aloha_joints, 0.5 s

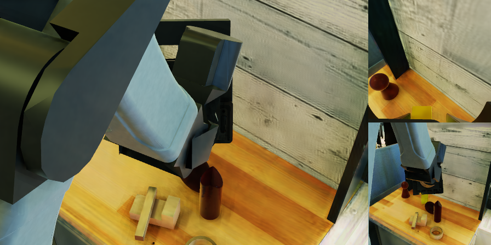R joints 13 115 48 29 -22 -16, 421 147 50, 64 52 -57, 63 -77 0, 56. Camera 28 -160 627, 51 41 -76, 62 -78 0
[0.220, 2.003, 0.837, 0.507, -0.379, -0.279, 0.75]

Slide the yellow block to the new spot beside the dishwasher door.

[0.231, 2.003, 0.837, 0.494, -0.378, -0.279, 0.75]
